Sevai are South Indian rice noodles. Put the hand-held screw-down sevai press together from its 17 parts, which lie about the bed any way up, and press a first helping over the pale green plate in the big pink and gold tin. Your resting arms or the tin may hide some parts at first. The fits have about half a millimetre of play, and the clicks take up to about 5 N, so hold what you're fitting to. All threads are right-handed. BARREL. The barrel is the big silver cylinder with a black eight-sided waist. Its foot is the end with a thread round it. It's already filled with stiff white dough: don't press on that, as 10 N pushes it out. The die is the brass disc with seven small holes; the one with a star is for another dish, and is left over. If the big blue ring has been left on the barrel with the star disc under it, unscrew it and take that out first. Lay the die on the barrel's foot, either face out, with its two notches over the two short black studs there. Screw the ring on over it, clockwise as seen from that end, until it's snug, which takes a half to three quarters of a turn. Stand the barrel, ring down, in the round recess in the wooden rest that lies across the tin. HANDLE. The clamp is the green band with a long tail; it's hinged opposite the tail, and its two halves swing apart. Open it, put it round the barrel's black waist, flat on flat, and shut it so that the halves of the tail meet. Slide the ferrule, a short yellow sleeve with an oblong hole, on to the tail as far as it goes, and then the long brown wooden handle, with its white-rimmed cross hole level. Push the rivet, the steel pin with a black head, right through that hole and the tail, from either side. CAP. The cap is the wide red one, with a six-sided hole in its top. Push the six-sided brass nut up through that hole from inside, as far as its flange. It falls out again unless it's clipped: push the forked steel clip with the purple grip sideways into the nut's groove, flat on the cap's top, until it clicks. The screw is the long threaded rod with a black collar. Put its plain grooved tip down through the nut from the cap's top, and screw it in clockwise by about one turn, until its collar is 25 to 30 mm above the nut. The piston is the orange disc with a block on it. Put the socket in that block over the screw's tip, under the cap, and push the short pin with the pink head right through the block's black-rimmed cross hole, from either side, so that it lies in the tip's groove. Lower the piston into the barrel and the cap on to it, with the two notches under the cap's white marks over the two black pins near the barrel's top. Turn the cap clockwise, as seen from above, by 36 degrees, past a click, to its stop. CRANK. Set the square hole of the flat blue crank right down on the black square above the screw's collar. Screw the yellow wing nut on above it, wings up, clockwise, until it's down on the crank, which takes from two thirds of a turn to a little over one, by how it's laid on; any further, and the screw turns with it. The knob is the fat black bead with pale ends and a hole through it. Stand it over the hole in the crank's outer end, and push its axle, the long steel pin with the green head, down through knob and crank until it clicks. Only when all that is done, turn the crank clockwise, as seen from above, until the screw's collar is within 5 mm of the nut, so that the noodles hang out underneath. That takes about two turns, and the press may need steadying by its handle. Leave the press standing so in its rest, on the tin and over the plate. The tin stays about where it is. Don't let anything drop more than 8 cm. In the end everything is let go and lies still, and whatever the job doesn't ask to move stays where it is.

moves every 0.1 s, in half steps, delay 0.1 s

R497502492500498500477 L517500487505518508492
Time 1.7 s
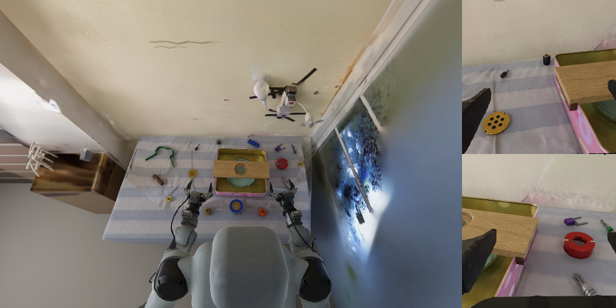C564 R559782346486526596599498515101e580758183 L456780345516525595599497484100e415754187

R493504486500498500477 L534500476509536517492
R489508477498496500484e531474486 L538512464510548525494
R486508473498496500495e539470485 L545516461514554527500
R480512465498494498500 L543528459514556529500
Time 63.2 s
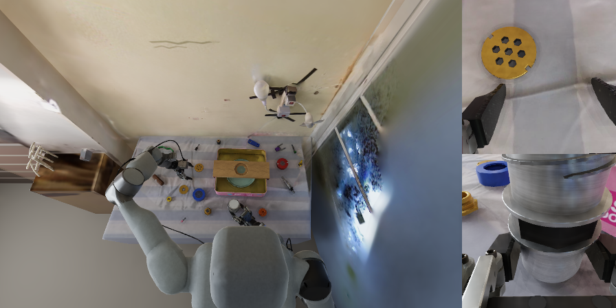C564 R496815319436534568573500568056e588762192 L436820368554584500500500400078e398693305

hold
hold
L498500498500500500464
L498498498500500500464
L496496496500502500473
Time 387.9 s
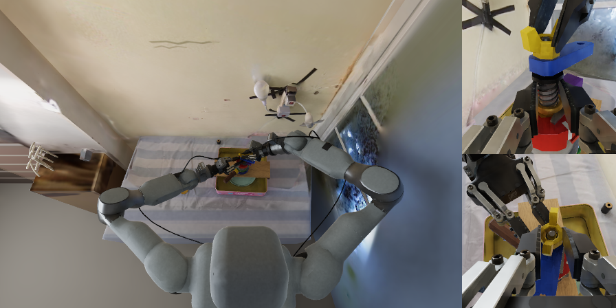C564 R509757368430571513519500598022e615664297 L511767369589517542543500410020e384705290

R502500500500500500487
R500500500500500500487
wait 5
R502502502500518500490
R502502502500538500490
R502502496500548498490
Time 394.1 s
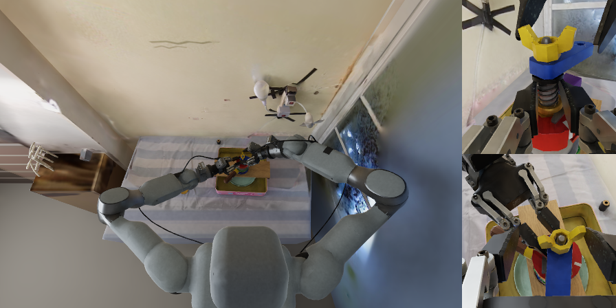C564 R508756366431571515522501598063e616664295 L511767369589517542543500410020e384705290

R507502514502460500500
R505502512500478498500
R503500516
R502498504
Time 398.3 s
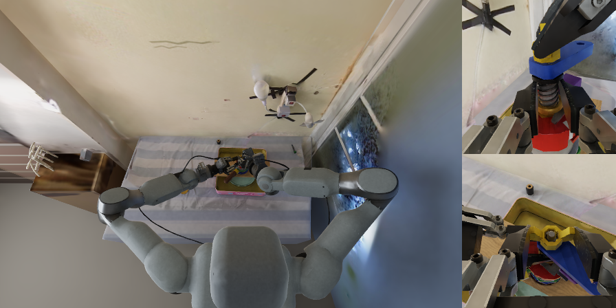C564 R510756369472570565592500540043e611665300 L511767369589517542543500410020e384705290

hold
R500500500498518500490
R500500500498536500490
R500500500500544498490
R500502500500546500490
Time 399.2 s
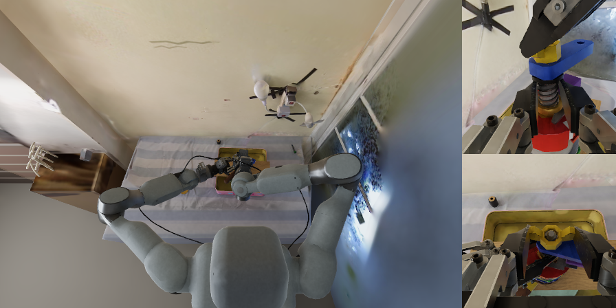C564 R511757369510571570599500485043e586665315 L512766369589517542543500410020e384705290

R500500502500536500490e423486517
R500498502500536498490
R498500502500520500490
hold
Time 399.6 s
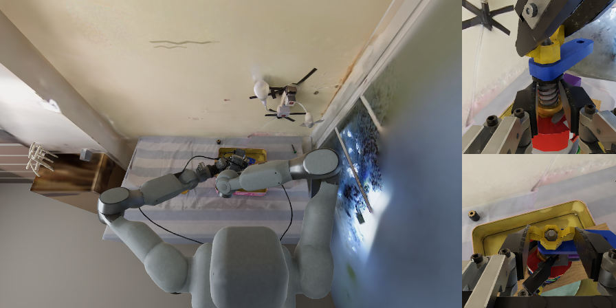C564 R511757369526571566593500464043e574664318 L512767369589517542543500410020e384705290

hold
hold
R498500500500500500522
R498500500500500500522
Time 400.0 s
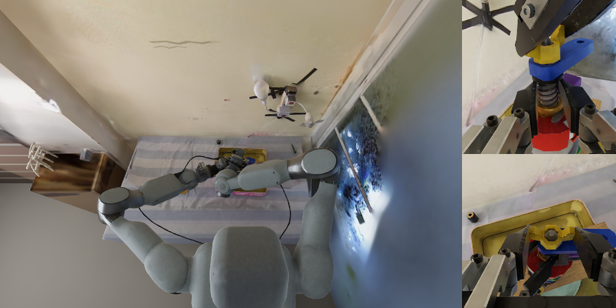C564 R511757369526571566593500464044e573664318 L512767369589517542543500410020e384705290

R500500500500500500517
R502500500500502500505
hold
hold
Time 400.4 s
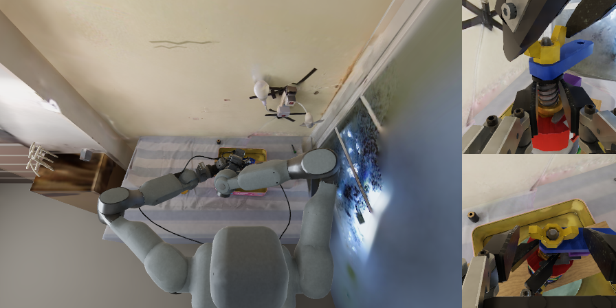C564 R510757369526571566593500464063e575664318 L511767369589517542543500410020e384705290

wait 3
R498502500500474500500
R496504500500450500500
R507510492498426498500
R503512488498408498500
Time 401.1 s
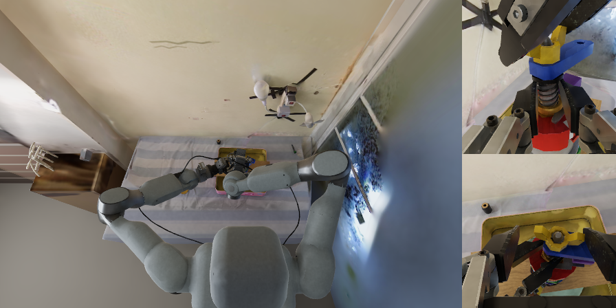C564 R508757371501570571600500498063e589664312 L511767369589517542543500410020e384705290

R513514485498400500500
R511508489500406500500
R520508493498444498500
R520504505498450498500
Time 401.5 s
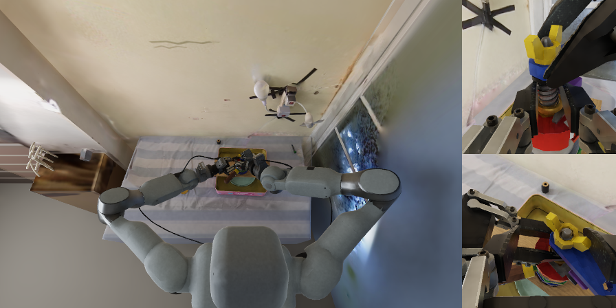C564 R509759368460571558583500556063e615664296 L511767369589517542543500410020e384705290

R504498502500456500500
R523498518500454500500
R508500503500456500500
R523500518500462498500
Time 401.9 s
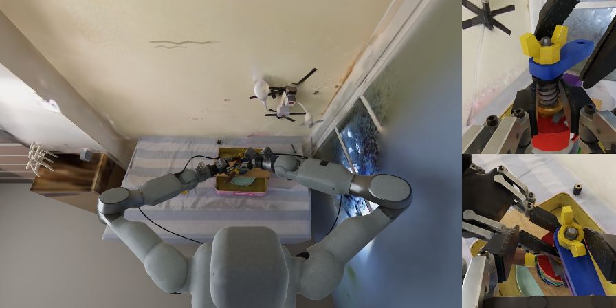C564 R508759367441570540556500583063e619665292 L511767369589517542543500410020e384705290

R510500507500450500500
R511498515502470500500
R513504515
hold
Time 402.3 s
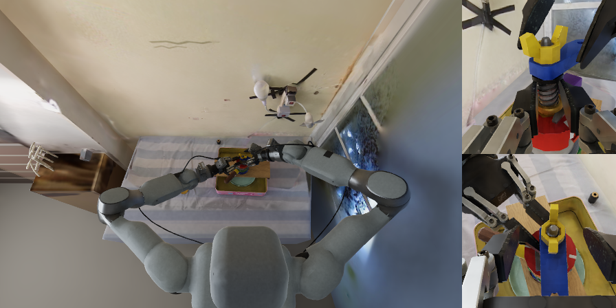C564 R509759368434570526537500593063e618665293 L511767369589517542543500410020e384705290

hold
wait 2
R500500500500500500460
R500500500500500500460
R500500500500500500460
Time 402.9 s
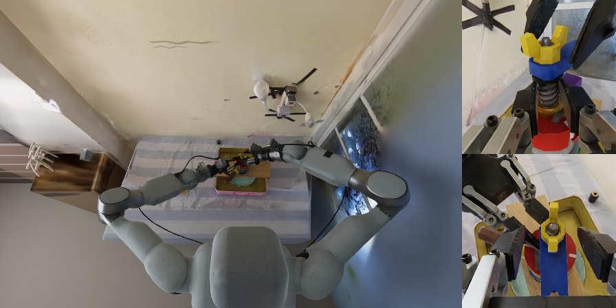C564 R509759368434570526536500593043e618665293 L511767369589517542543500410020e384705290

R500500500500500500474
R498500498500500500485
R498500498500500500487
R498500498500500500487
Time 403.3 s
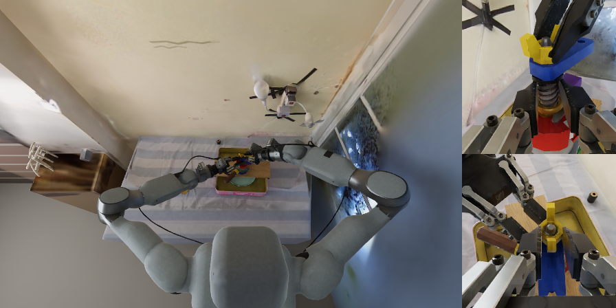C564 R510759369434570526537500593022e619665293 L511767369589517542543500410020e384705290

R498500498500500500487
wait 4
R500500498498520500490
R500500498498538500490
R500500500500500500490
R500500500500500500490
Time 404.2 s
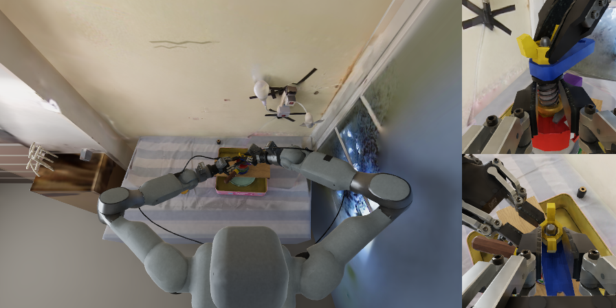C564 R509759368437571532545500589021e620665292 L511767369589517542543500410020e384705290

R505500510500514500488
R504500500500506498488
R504500502500500500488
R504500504
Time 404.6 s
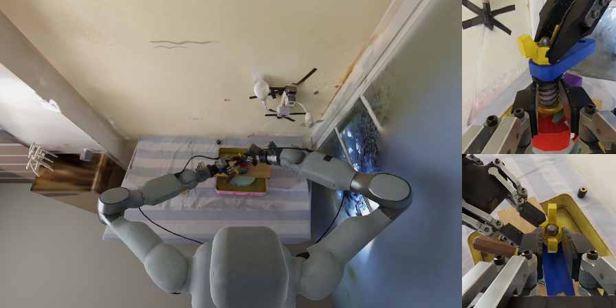C564 R509759369438571535549501587021e620665292 L511767369589517542543500410020e384705290

R504500504
R504500504500520500490
R506500504500540500490
R504500500502550498490
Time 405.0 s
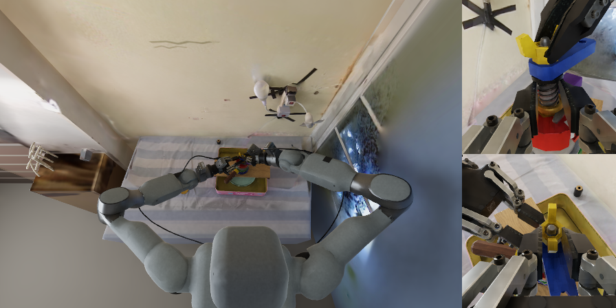C564 R509759369442570540558501582021e620665291 L511767369589517543543500410020e384705290

R504500500500556498490
R500500500500500500490
R500500500500500500490
R512500507498518502490
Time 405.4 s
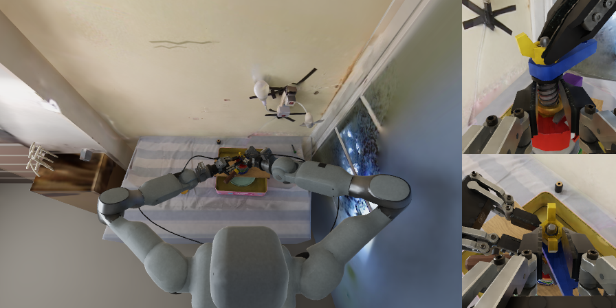C564 R510759369452571552575502566021e620666292 L511767369589517543543500410020e384705290

R502498498502508498490
R502498500
hold
hold
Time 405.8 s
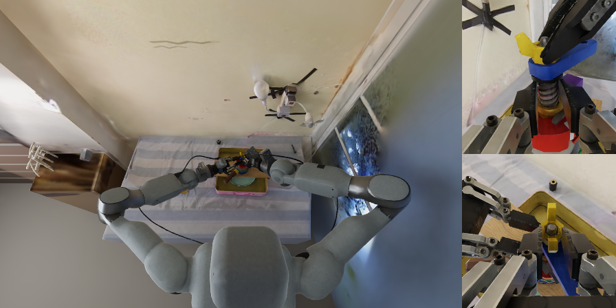C564 R510759369454571554577501564021e620666293 L512767369589517542543500410020e384705290

hold
R502498502500500500514 L498500500500500500528
R502498502500500500512 L498500500500500500528
R502498502500500500509 L500500500500500500522
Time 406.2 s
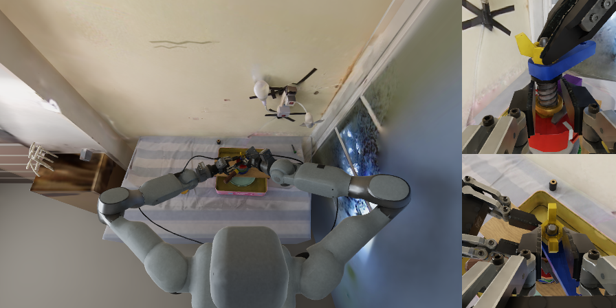C564 R510759369454571554577501564030e620666292 L511766369589517542543500410040e384705290

R500500502 L500500500500500500507
hold
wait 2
R500498500 L482494493
R502496498 L467490486
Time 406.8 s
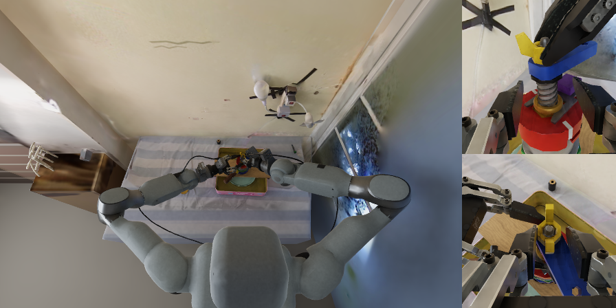C564 R510759369454571554577501564031e620666292 L511766368589517542543500410046e384704289

R502494496 L439482488501504510500
R502496496 L422474491503510522500
R502496494 L391478509506518538500
R504496494 L373490516505524552500
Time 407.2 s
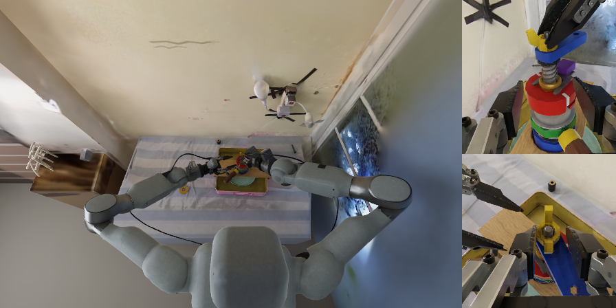C564 R511758369454571554577501564031e620666292 L498764365589527536536505407046e378698281

R503496492 L358502529506522557500
R503496492 L360508529506524555500
R503494492 L360520527504524554500
R502494494 L362522529504524556500e517446521
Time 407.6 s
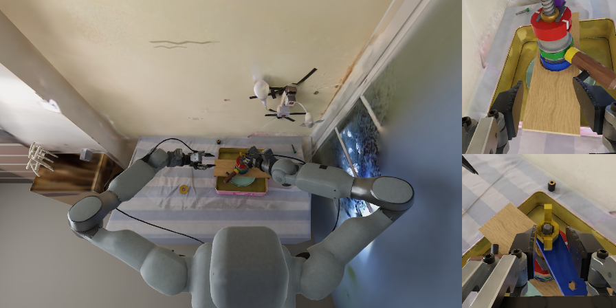C564 R511757369454571554577501564031e621665291 L470767366577561520512517402046e375687277

R503494492 L364522527504524556500e522444528
R503494492 L364522525506524557500
R502492494 L399522536509528553500
R502490494 L439522546511534549500
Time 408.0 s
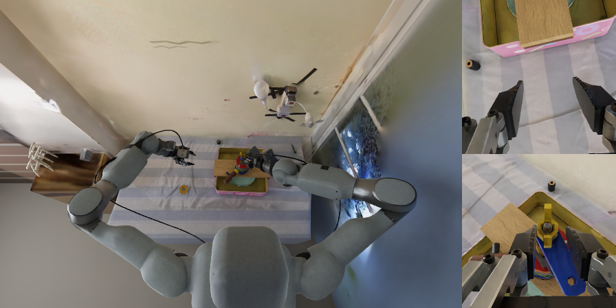C564 R512756368454571554577501564031e622665289 L443774371549587510485520403046e380678283

R502490494 L504520564515542543500
R500490494 L547518577518546537500
R500490494 L575518583520550533500
R500490496 L577522585520550533500e615480588
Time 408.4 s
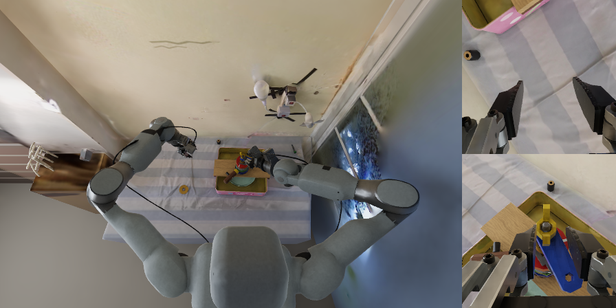C564 R513754367455571554577501564031e623664288 L447778386521597511445521419046e398673301

R500490496 L579526585518548533500e623488582
R498490496 L575528585520548535500
R498490494 L571554581520546533500
R500492494 L569576575516546531500
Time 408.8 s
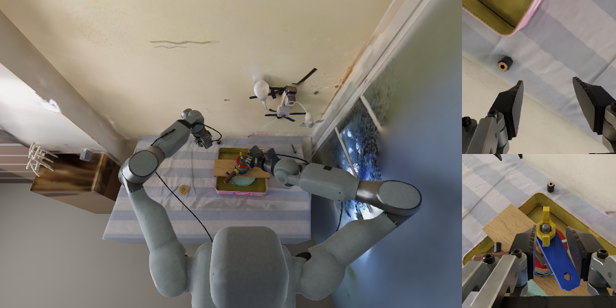C564 R513752367455571554577501564031e623664287 L460783402504598520419515444046e419672314

R500492496 L558592562512538527500
R500492496 L549590555513530521500
R498492496 L533572540509522517500
R498492496 L524554530505516512500
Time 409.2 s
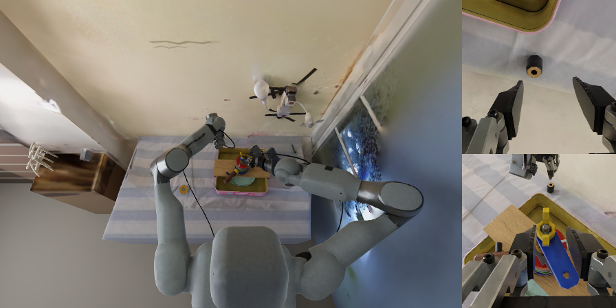C564 R513751367455571554577501564031e624663286 L473801415493595530405502470046e439684323

R498494496 L513524519504508506500
R500496496 L502508506
Le492506499
hold
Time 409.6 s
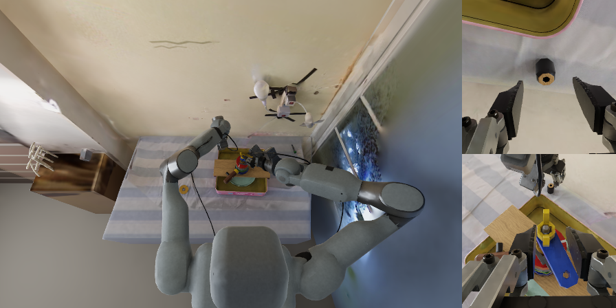C564 R513750367455571554577501564031e624663286 L474804417491594532403499474046e444688324

hold
hold
hold
hold
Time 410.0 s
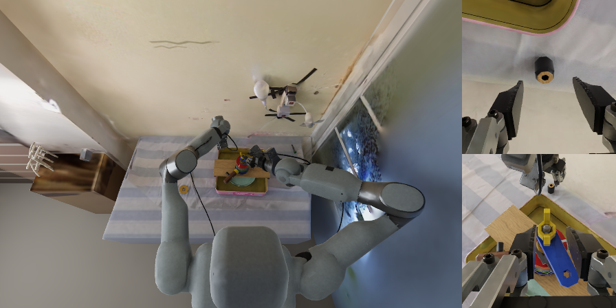C564 R513750366455571554577501564031e624663286 L474804417491594532403500474046e444689324

hold
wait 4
L498518506
L497536512500496500500
L497548514
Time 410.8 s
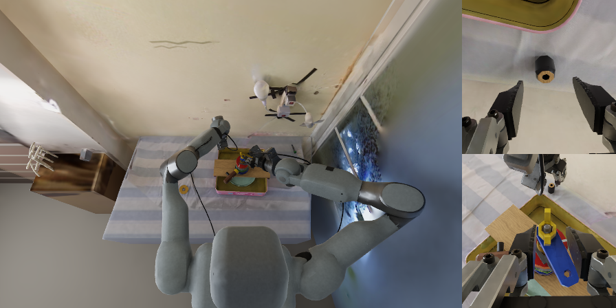C564 R513750366454571554577501564031e624663285 L474807419491594533404500473046e445692324

L497550514500496500500
L493544516
L495538514e516554497
L497520510e506534496
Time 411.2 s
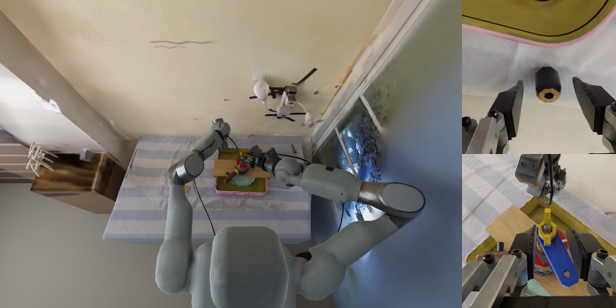C564 R513750366454571554577501564031e624663285 L473816422490594533404499472046e450701324

L504508502
L504500500
hold
hold
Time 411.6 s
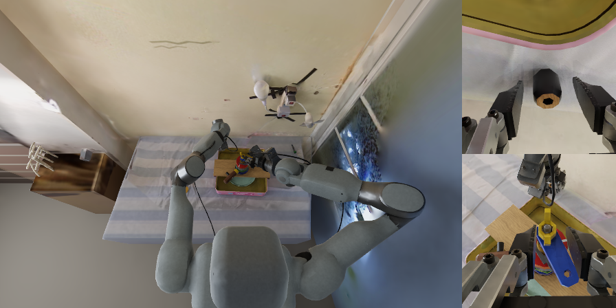C564 R513750366454571554577501564031e624663285 L473817422490594532404500471046e450704324

hold
L502498500500500500464
L502498500500500500464
L502500500500500500474
L502500500500500500488
